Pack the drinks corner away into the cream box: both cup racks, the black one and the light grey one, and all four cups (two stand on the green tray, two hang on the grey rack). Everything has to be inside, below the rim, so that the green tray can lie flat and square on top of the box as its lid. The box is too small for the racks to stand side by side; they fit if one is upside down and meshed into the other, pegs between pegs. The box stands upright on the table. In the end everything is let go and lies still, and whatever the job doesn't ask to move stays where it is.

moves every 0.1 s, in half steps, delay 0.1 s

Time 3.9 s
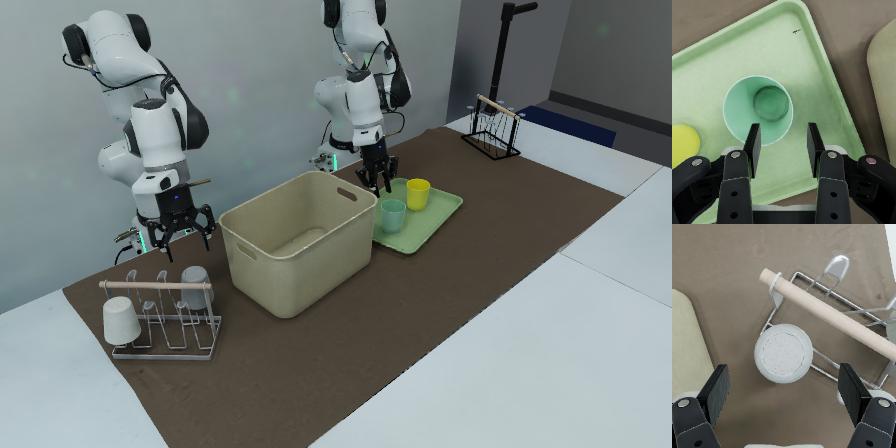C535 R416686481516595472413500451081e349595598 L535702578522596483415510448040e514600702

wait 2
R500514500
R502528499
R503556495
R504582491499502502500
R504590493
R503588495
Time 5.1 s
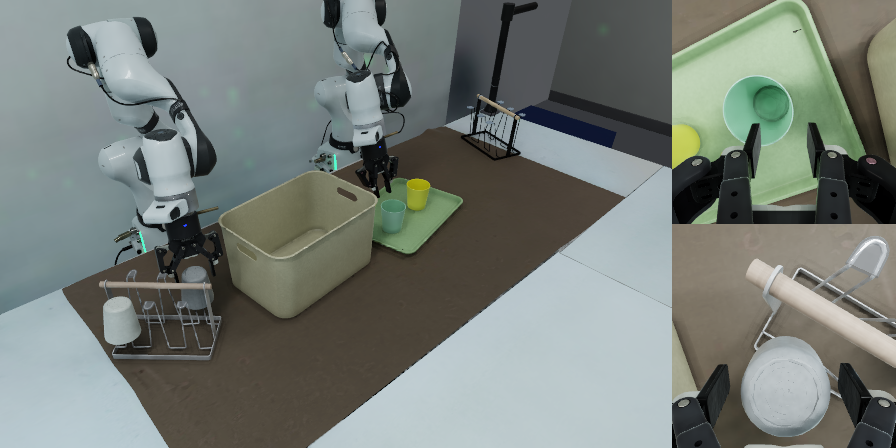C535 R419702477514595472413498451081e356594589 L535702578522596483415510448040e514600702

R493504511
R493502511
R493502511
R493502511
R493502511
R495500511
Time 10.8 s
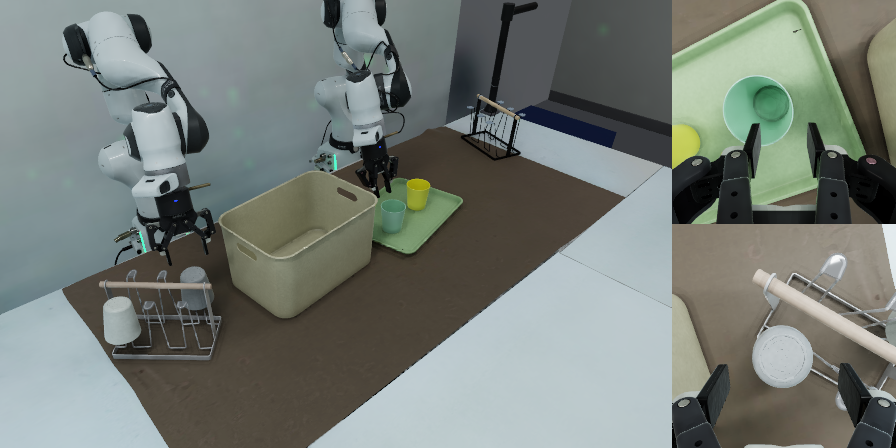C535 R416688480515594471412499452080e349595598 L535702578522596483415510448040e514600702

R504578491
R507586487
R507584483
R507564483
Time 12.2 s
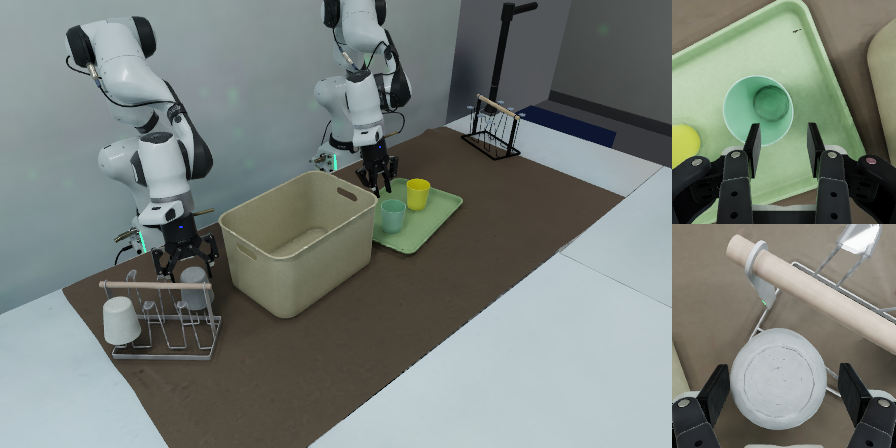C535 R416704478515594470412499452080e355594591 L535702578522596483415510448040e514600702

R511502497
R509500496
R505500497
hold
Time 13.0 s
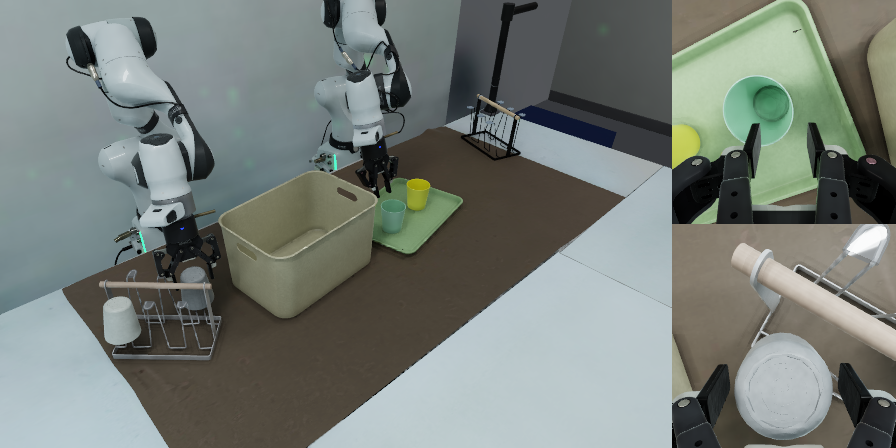C535 R417704478516594471412500452080e355594589 L535702578522596483415510448040e514600702

hold
R498498501502500499460
R498498501502500499460
R498498501502500501460
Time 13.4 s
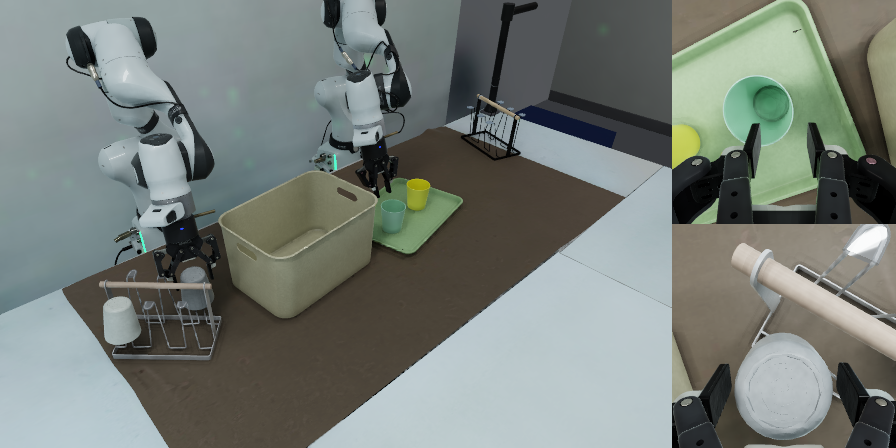C535 R417704477516594471412501452071e355594589 L535702578522596483415510448040e514600702

R499498504500500500460
R501498504500500500460
R499498504500500500460
R499498504
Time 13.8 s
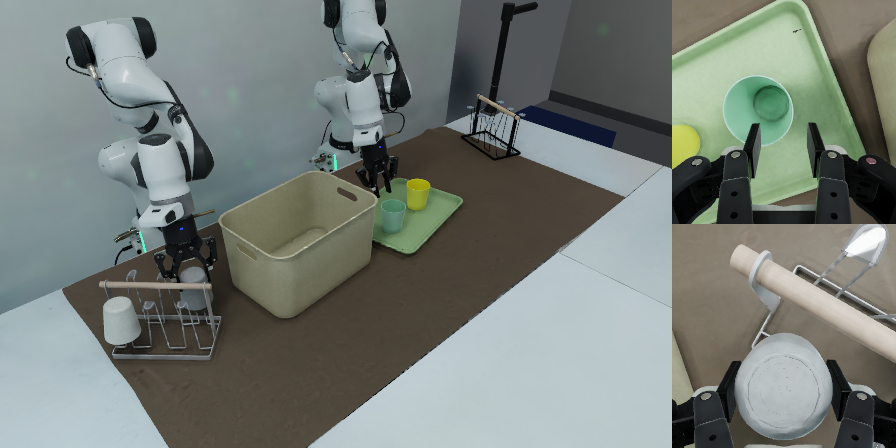C535 R417704477517594472412501452064e355594590 L535702578522596483415510448040e514600702

R499498504
R497484503
R497472505
R496422507
R496378509
R495342511
R494324513
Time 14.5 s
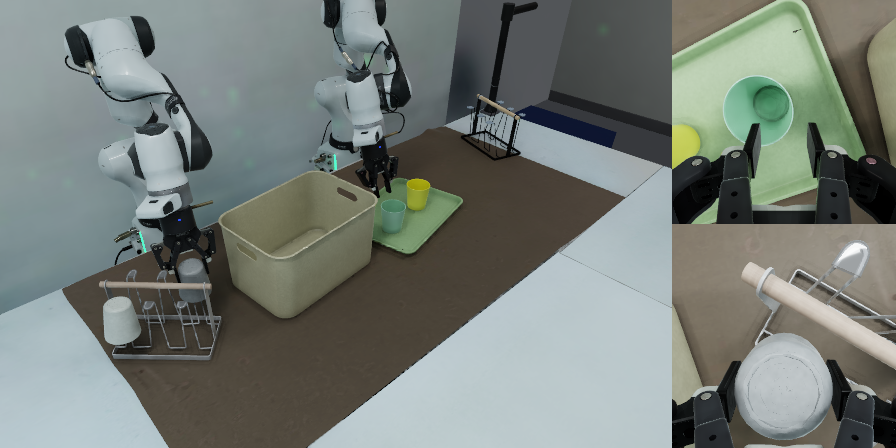C535 R417692478517595473412502452064e352595594 L535702578522596483415510448040e514600702

R505356522498490501490
R513394530498480501490
R537434549496456501490
R557458567496436501490
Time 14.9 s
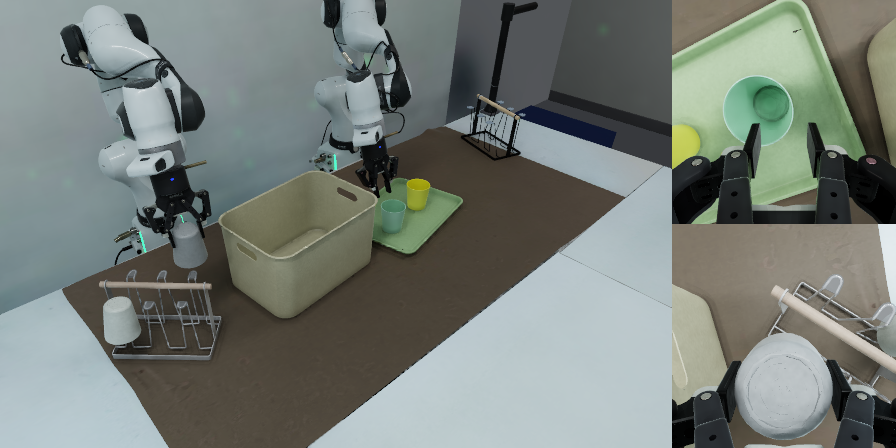C535 R418673481519594473416502446064e346595600 L535702578522596483415510448040e514600702

R571464583496420499490
R575462592497412497490
R576462595497408497490
R576466597497408495490
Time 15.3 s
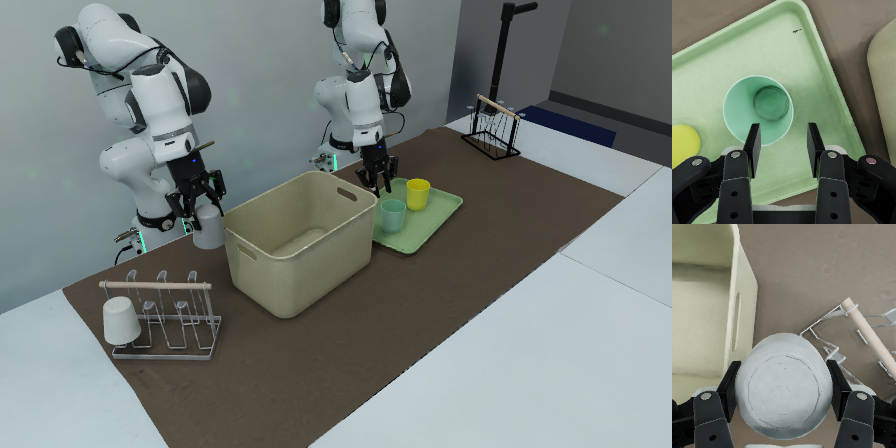C535 R430668493528594482445501416064e341596601 L535702578522596483415510448040e514600702

R576476597499408496490
R578486595499408496490
R578492595499408496490
R581494594499408496490
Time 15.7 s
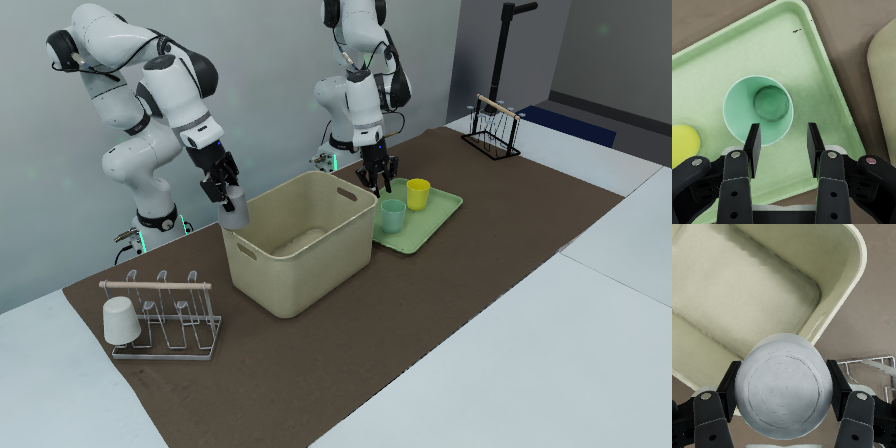C535 R442665509535594498492501400064e337597598 L535702578522596483415510448040e514600702

R582496590499408498490
R585498585501408498490
R589502579501408498490
R591504578500408500490
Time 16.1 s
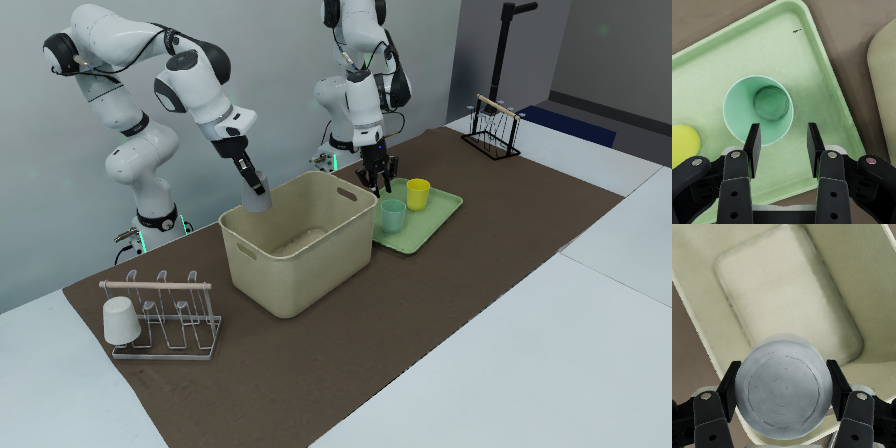C535 R453664526535592516542500409064e339596592 L535702578522596483415510448040e514600702

R592506576500410500490
R594506576500410500490
R594504575500408500490
R592504574499408502490
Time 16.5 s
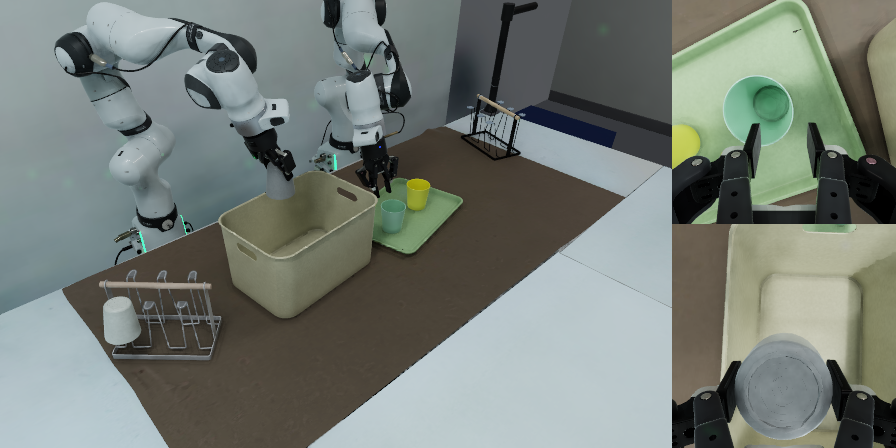C535 R466664541524592532580500440064e349595586 L535702578522596483415510448040e514600702

R593504572501410502490
R593506570501412502490
R579508552499428502490
R567508536499446504490
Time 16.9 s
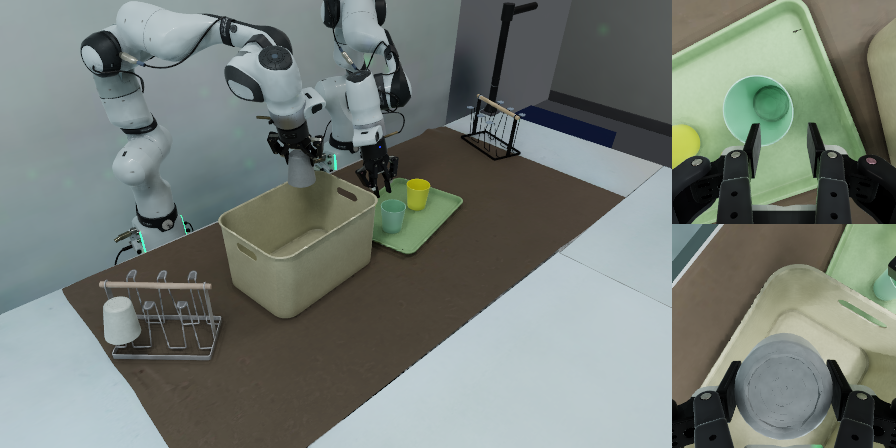C535 R478663555507591541599499485064e366595584 L535702578522596483415510448040e514600702

R544508514499468504490
R525504498499486502490
R511502489
R503500488
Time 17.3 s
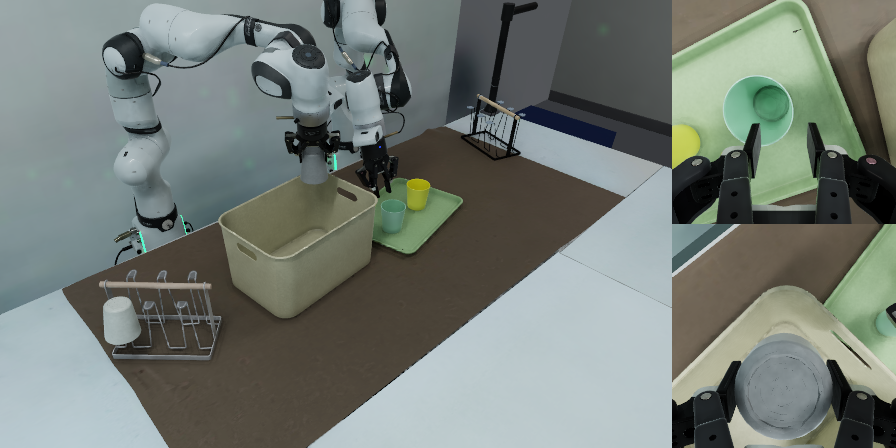C535 R484664560499591541600500504064e377597583 L535702578522596483415510448040e514600702

R501502490
R501504490
R501504490
R502504492
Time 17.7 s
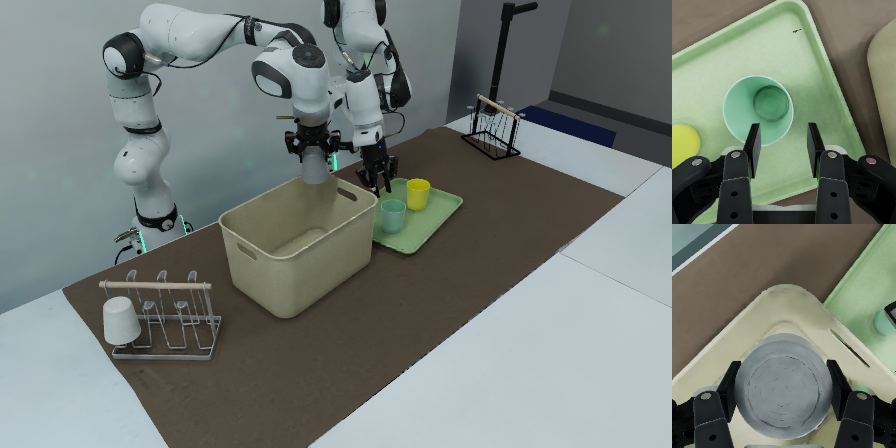C535 R484664559499591541600500504064e377597583 L535702578522596483415510448040e514600702

R503504497
R504504499
R506502502
R503502503
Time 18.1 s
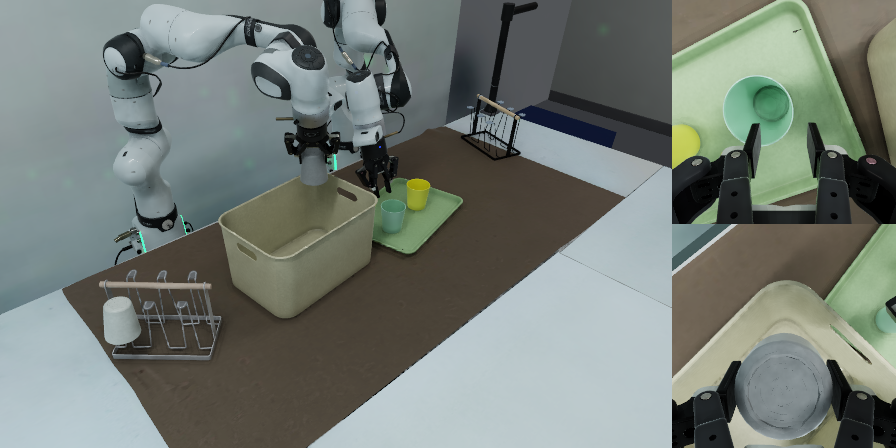C535 R484664558499591541600500503064e377597583 L535702578522596483415510448040e514600702

hold
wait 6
R499520504 L502514499
R500540506 L503528497
R503590513504500501490 L506556493
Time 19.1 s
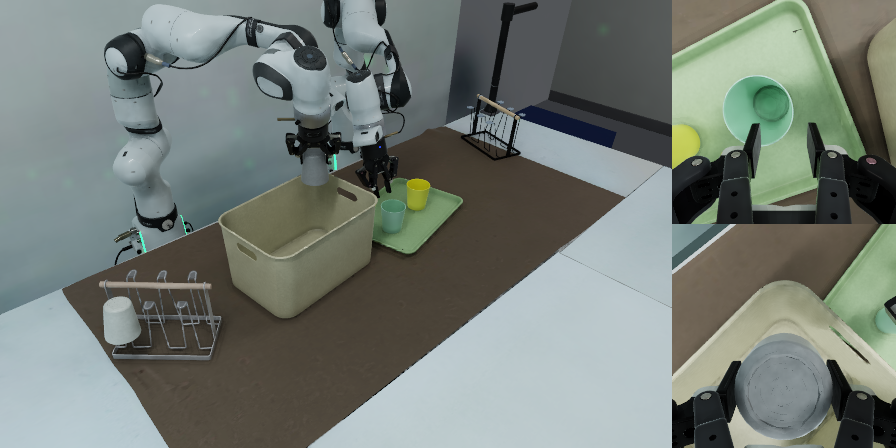C535 R485665559498591541600500504064e378598583 L535703578522596483415510448040e514600701

R506634516506500502490 L509580490498500501500
R505670520506500502490 L514586487
R505686522506500502490 L515584490
R503682521 L512564493495496497500
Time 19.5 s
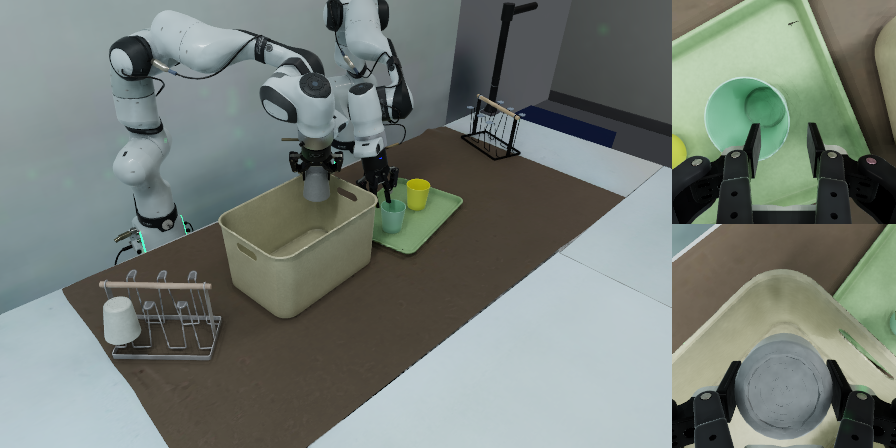C535 R486682561496590544600502504064e382599583 L535712577520597484414509450040e516602697

R501672521504500499490 L510542494495496497500
R498650514 L505520497495496497500
R497634510 L504506499495496497500
R497606505 L506500502495494497500
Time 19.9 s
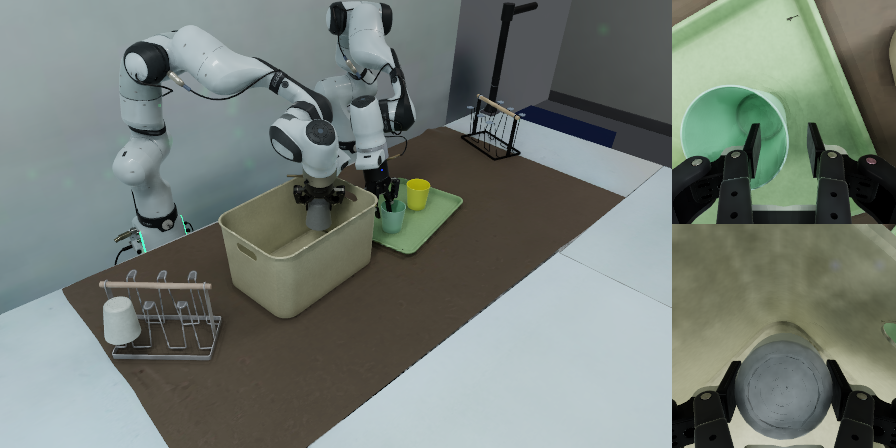C535 R486708564495589546600504504064e390602582 L536719576520597484414509450040e518604693

R497584503 L506500502495494497500
R497558503 L503500503497496497500
R498538501 L501500504
R498522501 L499500504
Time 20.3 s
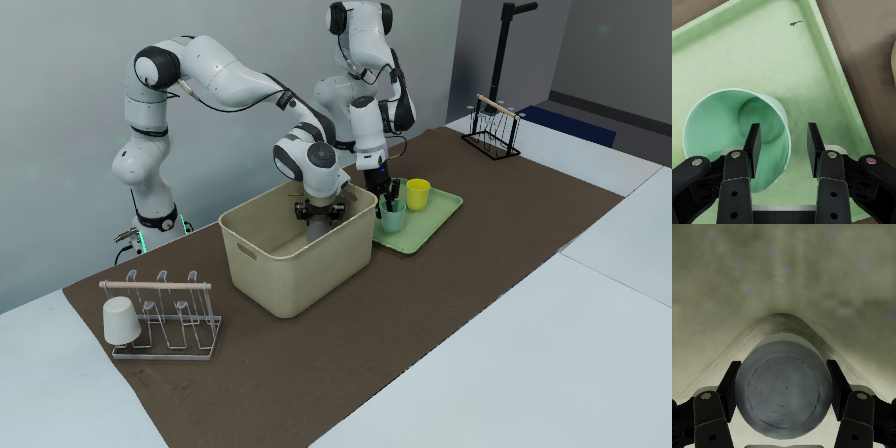C535 R486720564495588547600504504064e395604582 L537719576521596482415509448040e518604693

R498514501 L499498504
R496510501 L499496504
R496510501 L499496504
R496510501 L499496502
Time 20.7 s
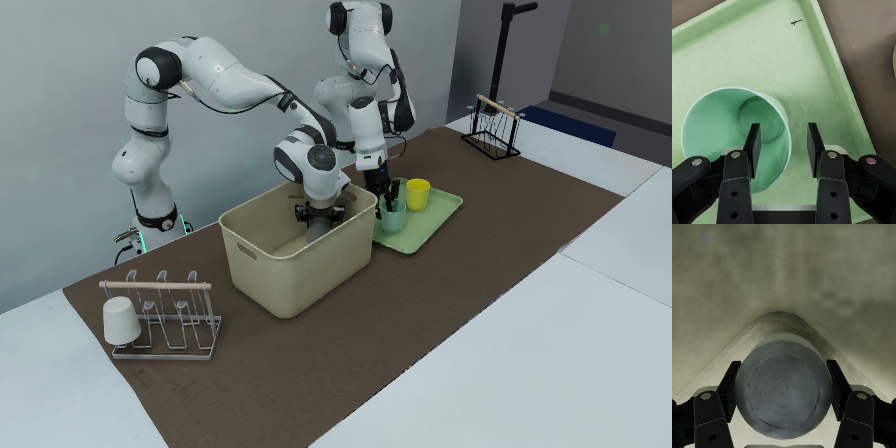C535 R487721564495588547600504504064e395605582 L537720576521596482415509448040e518604693

R495510503 L499496502
R495508503
R495502505
R495496503
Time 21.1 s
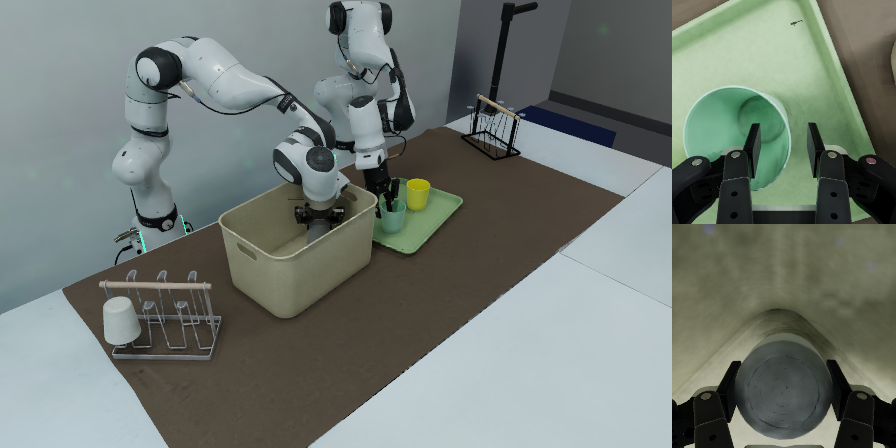C535 R487723564496589546600503504064e395605582 L536719576522596482415509448040e518604694

R497496503
R497496503
R498496501
R498496501
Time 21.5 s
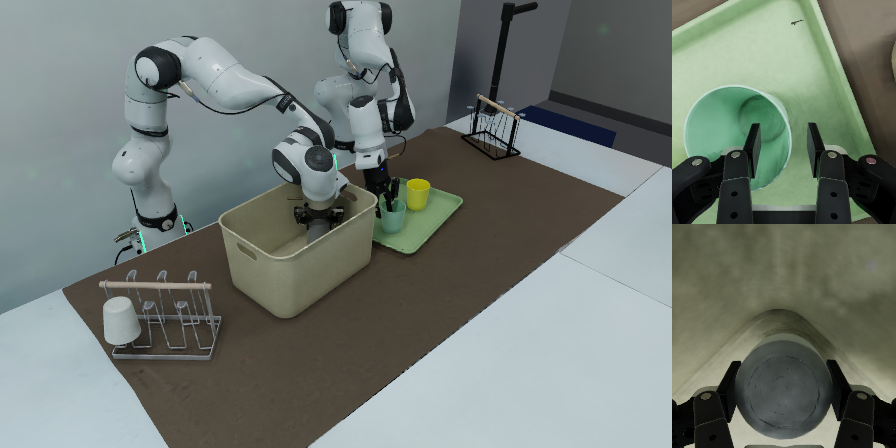C535 R486723564496589546600502504064e395604582 L536719576522596482415509448040e518604694

R500496500
hold
hold
hold
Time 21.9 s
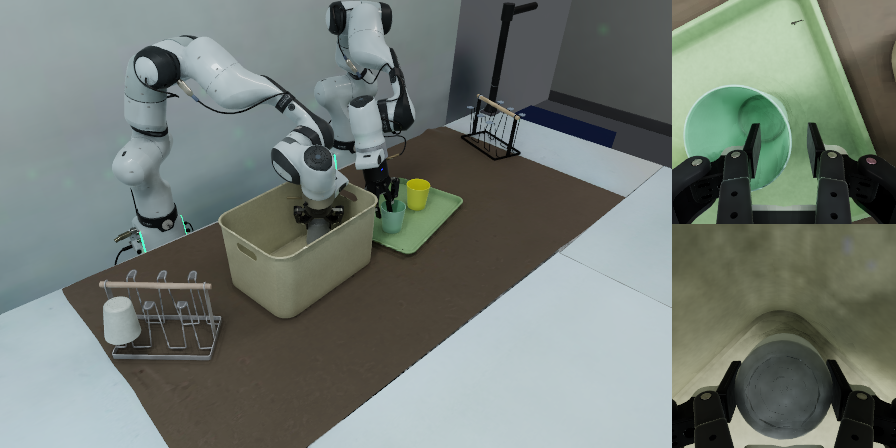C535 R486722564497589546600502504064e394604582 L536719576522596482415509448040e518604694

hold
hold
R500500500499500502514 L500500500500500500460
R500498500499500502508 L499498502500500500460
R500498500499500502508 L499498502500500500460
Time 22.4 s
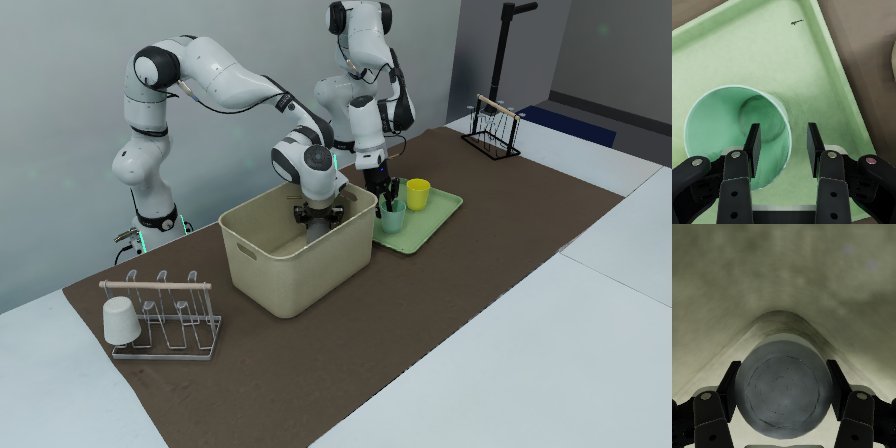C535 R486722564497589546600502504066e394604582 L536719576522596482415509448032e518604694

L499498502500500500475
R499478496 L499498502500500500491
R500458492 L499498502500500500493
R498404485 L499486502500500500493
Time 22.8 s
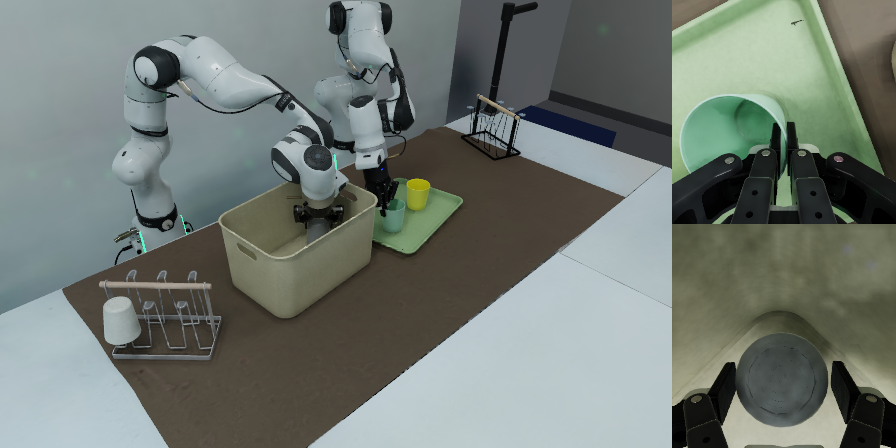C535 R486721565497589546600501504071e394604582 L537719576522596482415509448008e518604694

R494358476 L500472500500500500493
R488320466 L496424499
R482302460495502505500 L490382497
R473314454492508506500 L480338491
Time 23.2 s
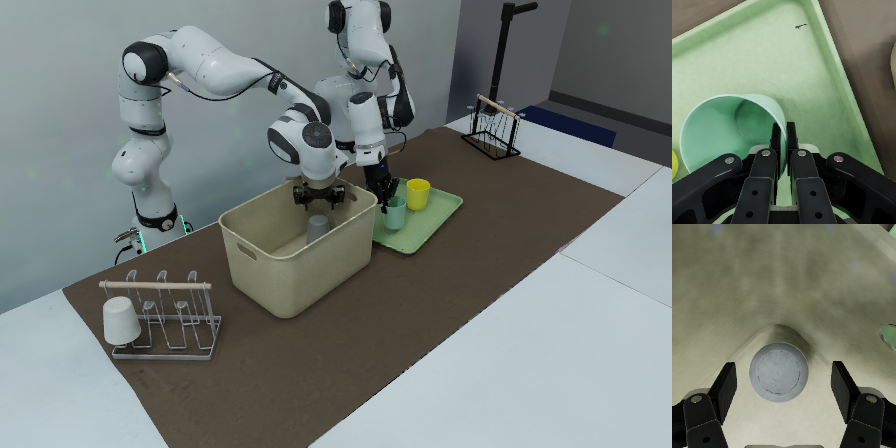C535 R487701564498588548600499504071e387601582 L537715576523596482416510447008e517602696

R468332448490514508500 L471314486
R447392428485538510500 L463306482501506502493
R429442409480560511500 L460310479503506505493
R406486394478580513509 L451326473503506505493
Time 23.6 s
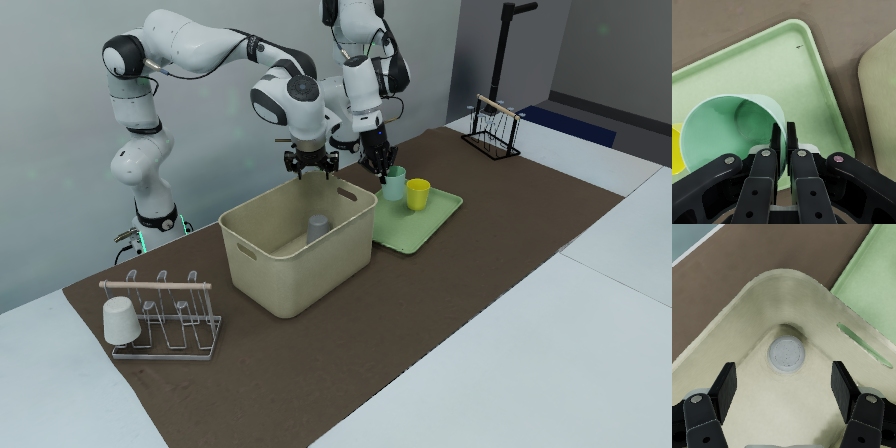C535 R483676557504589545600500493071e375597583 L534687576525595482417512445008e512599705

R392512391476590512509 L446342463502508507493
R381522394476596512509 L411390444504508509493
R378522399477598515500 L380432429504508509493
R380518400477598515500 L346476408504506509493
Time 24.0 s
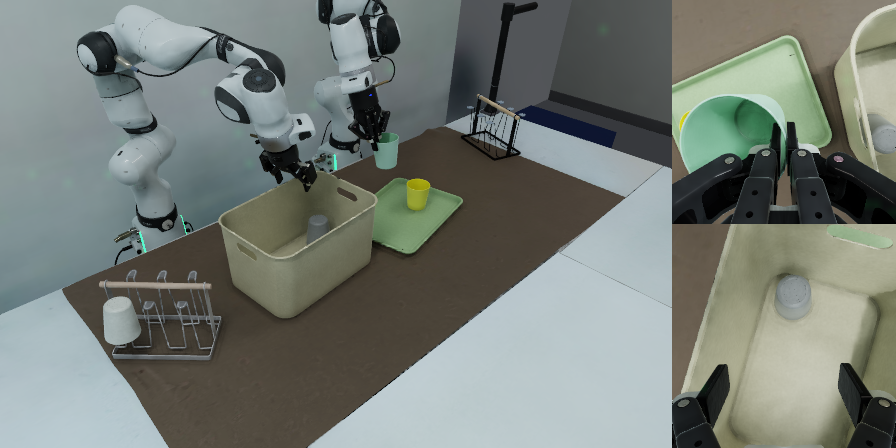C535 R470675540516593532586503450081e361595585 L526662574526595482417513445008e509598706

R382516399479598517500 L332504393504504509493
R386514398480598520500 L332518385504502507493
R389514396482598522500 L337520382504500507493
R389514394483598525500 L370516395504500507493
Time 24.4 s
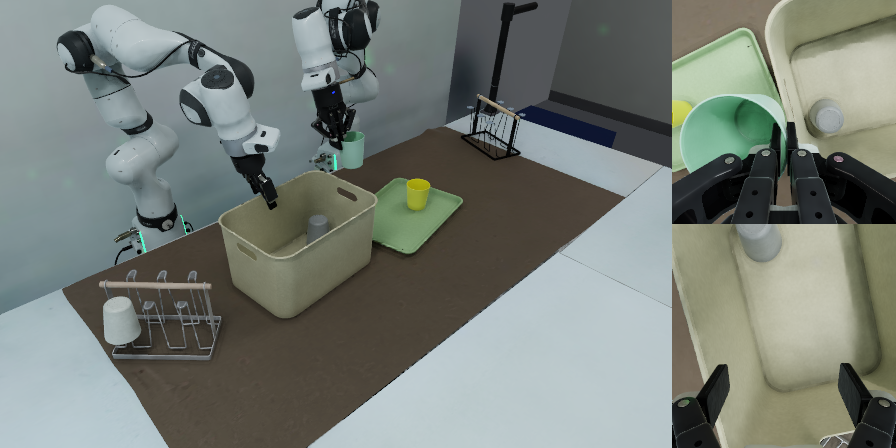C535 R453677525519597516550504414081e348595590 L500659565525595482416512447008e508603695

R390514390485598525500 L399514411504500507493
R390514390489598526500 L447510434502500507493
R391512388491600527500 L479508453502498507493
R391512388495600528500 L500504469
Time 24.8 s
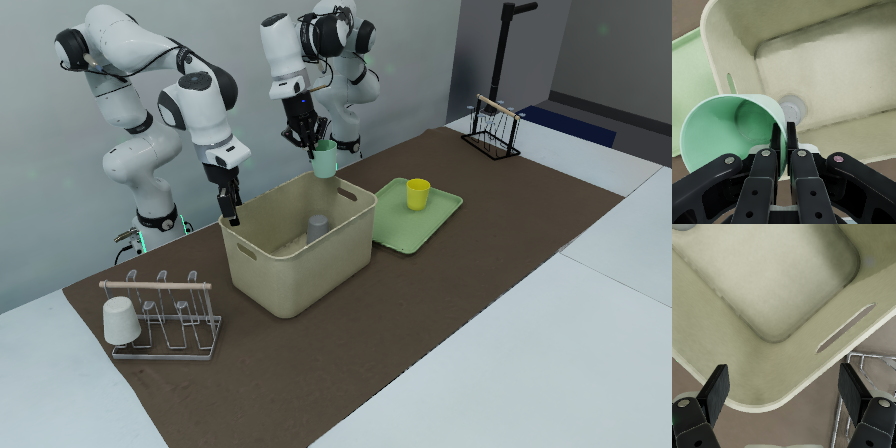C535 R437678510513599504501504400081e346595593 L485660556524596483416512447008e504611681

R391514386498598531500 L506504477
R392514383504598532500 L503504482
R396510377508598533500 L501508482
R395510371512600532500 L500510484
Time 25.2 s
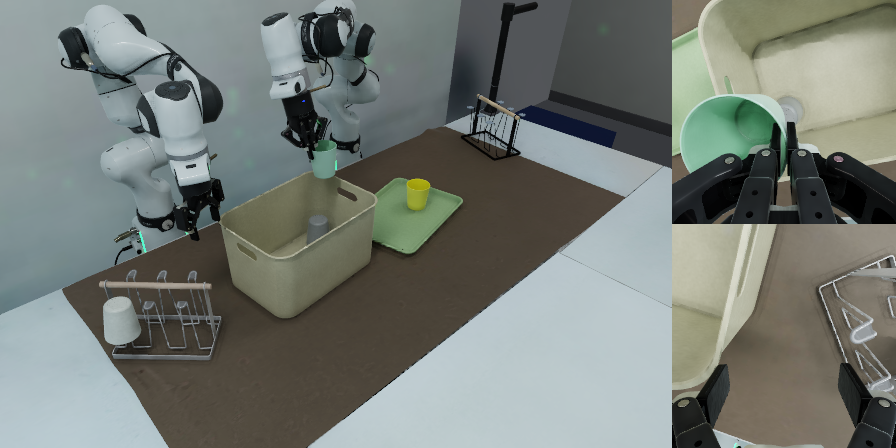C535 R421680497504600501452503412081e349595592 L485659554523596484416511446008e504613678

R394510369515600531500 L499510487
R395514367518600527500 L498506491
R396516369521600524500
R403516373524600519500 L501496502
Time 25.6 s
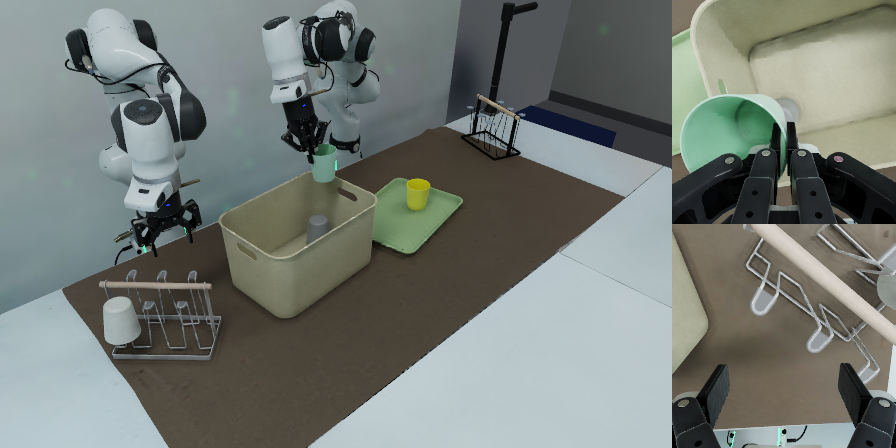C535 R404682481496599510415501447081e358595582 L485661552522596484416510446008e504615676

R407518374525600515500 L501494504
R411518375526598511500 L503496505
R411520375527598509500 L503498505
R427516394523580508500 L505498505
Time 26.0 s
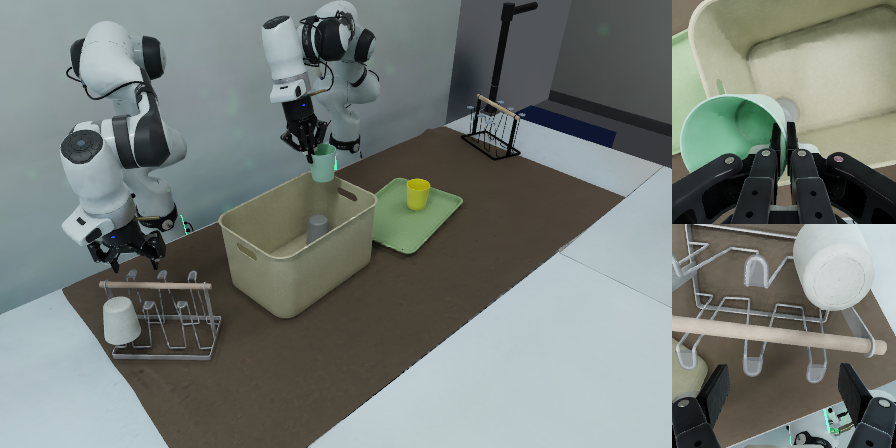C535 R389684466500597523400501496081e366599566 L484661552522596484416510446008e504615675

R443514410518564509500 L505498505
R471510438513538507500 L503498505
R491504463507522506500 L503498505
R502500478505510505500 L501500504
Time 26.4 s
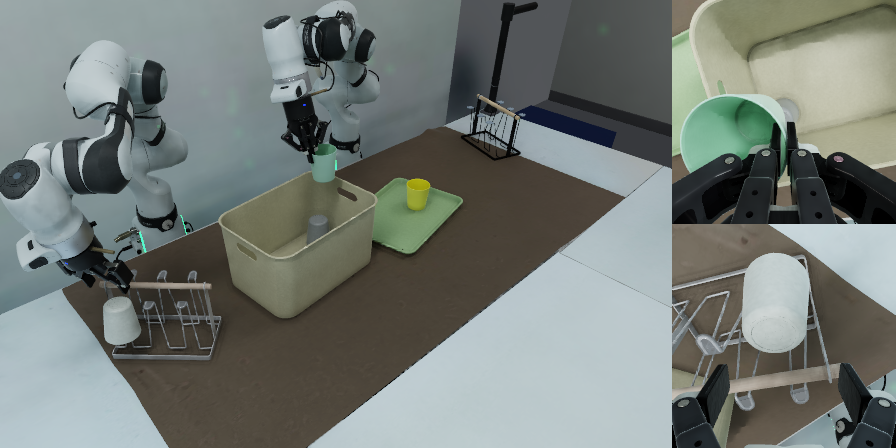C535 R380686455507595530403499526081e370606552 L485661552522596484416510447008e504615676

R504498486503508505500 L501500504
R503498488503506503500 L501502504
R503500490503506503500 L501502504
R501504490 L501502504
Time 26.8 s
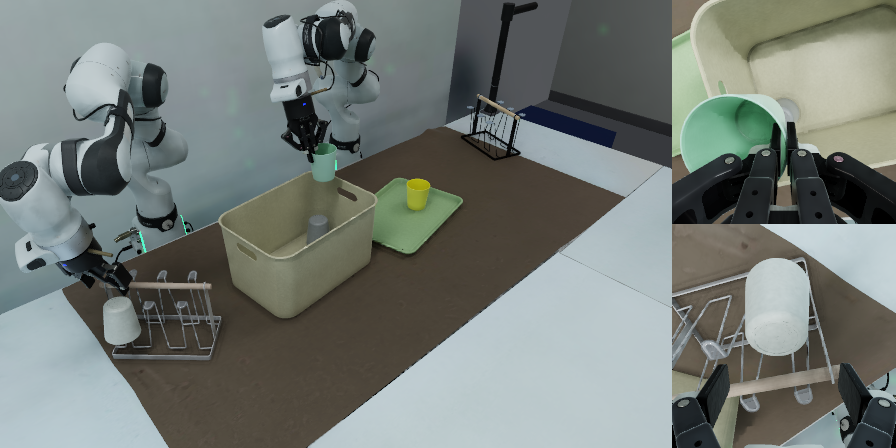C535 R380685454507595530404498528081e371607551 L485660552522596484416510447008e504615676

R498506491
R496506493
R497502495
hold
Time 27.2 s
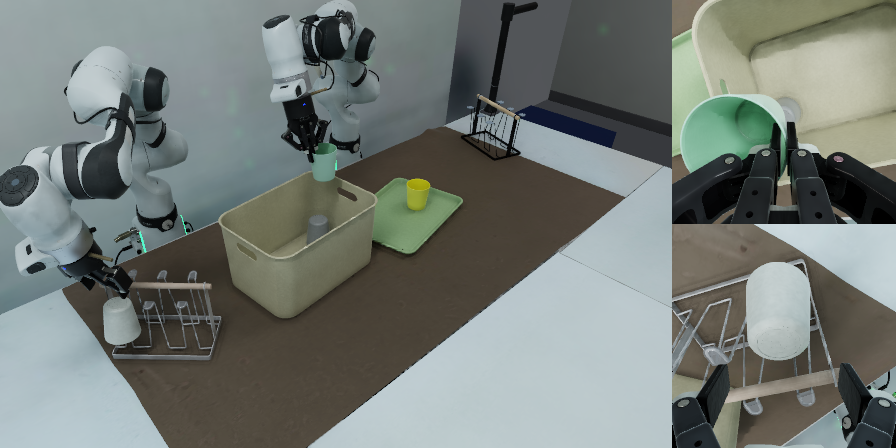C535 R381686453506595532404496529081e371608549 L485661552522596484416511447008e504615676

R499496502
R499496502
R499498504
R499498504
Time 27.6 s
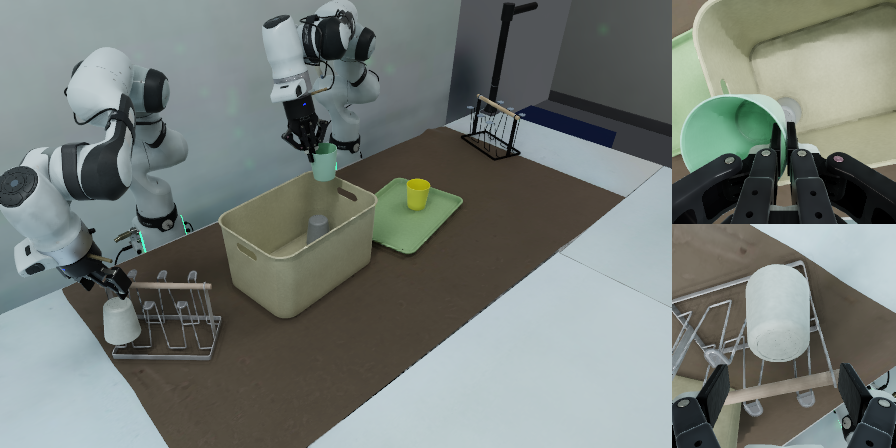C535 R380686453506595532404496529081e372609549 L485660552522596484416511447008e504615676

R501498504
R501498504
R501498504
R501498504
R501498504
R501498504
R501500504
R501500504
R501502504
R501502504
R501502504
R501502504
hold
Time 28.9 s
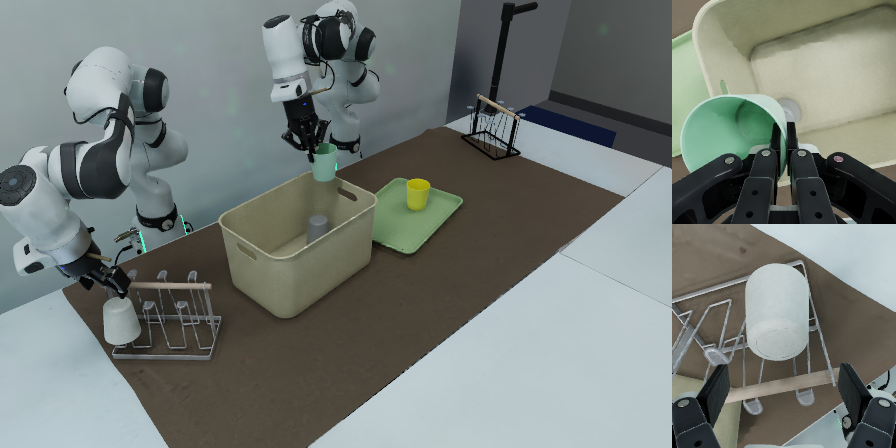C535 R380686453506595532405497529081e371608549 L485660552522596484416511447008e504615676

hold
hold
hold
hold
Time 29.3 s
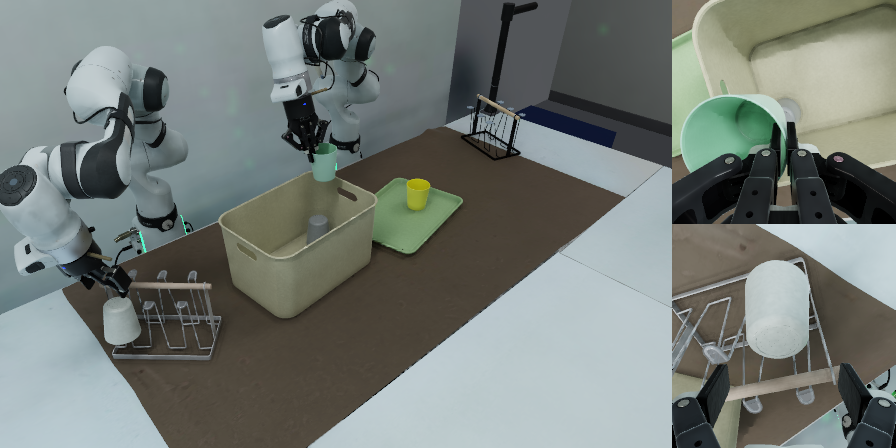C535 R380686453507595532404497529081e371608549 L485660552522596484416511447008e504615676

R499502496
R499502496
R501516498 L483504510501500502493
R501532498 L466508520505500505493
R501560502 L468530520506500508493
R502584507 L477548517506500508493
R504588509 L512576495505500505493
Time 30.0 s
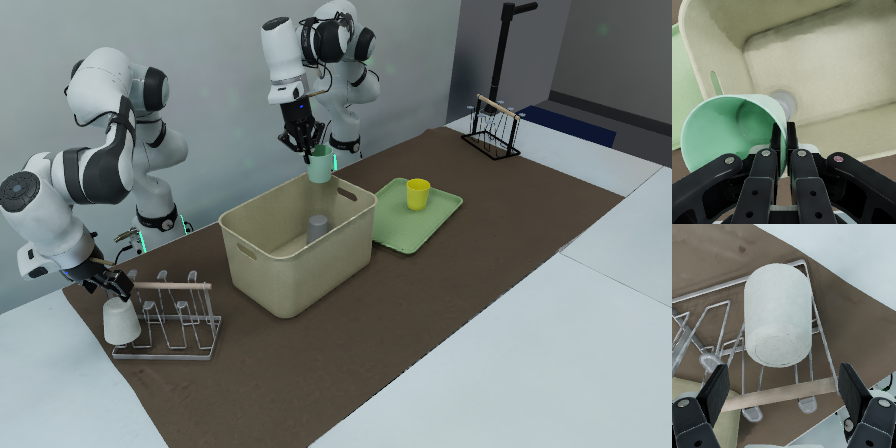C535 R381691454507595532405497530081e371608549 L482663554519597486415509448008e504615676

R504582509 L544596474
R502560507 L568608460
R501542502 L575616450
R501522496 L573618445
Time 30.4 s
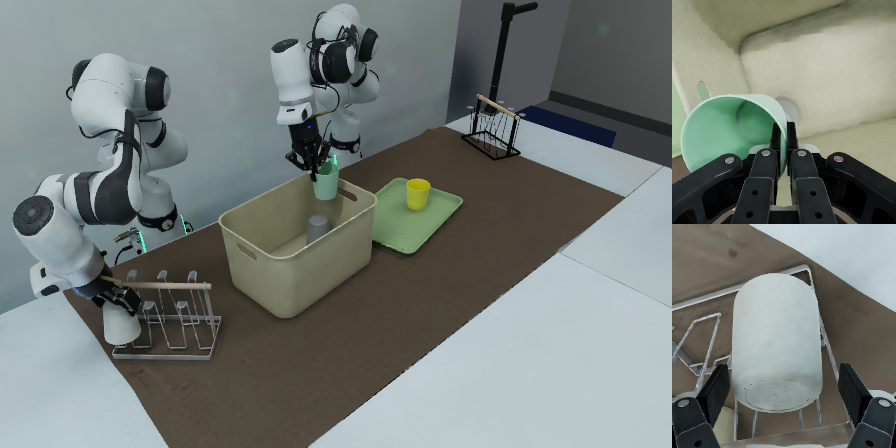C535 R381702456506594532405496530081e372608549 L488677550518597487416509447008e507616675

R502510494 L569618442
R502504492 L562616444
R502502492 L557614447
R502502492 L545614454
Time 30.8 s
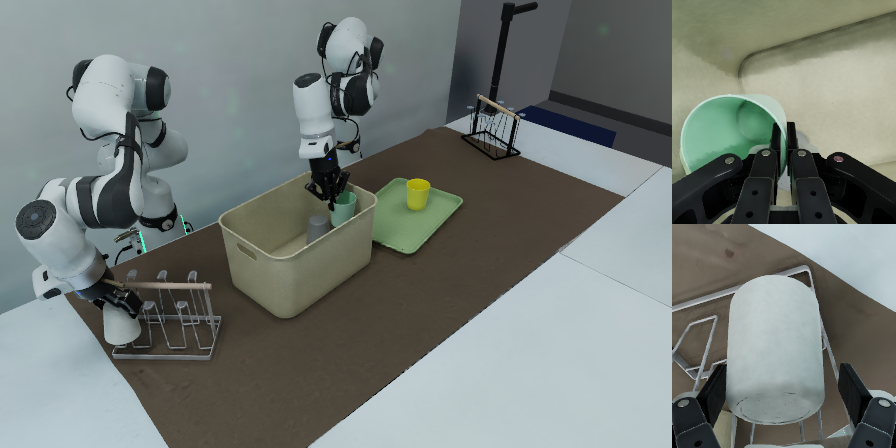C535 R381704456506594532405496530081e372608549 L499695543517598488416508446008e511621669

R502502492 L537616460499504496493
R502502492 L524602471499506496493
R500502494 L514590479499506496493
R499502496 L508560486499504496493
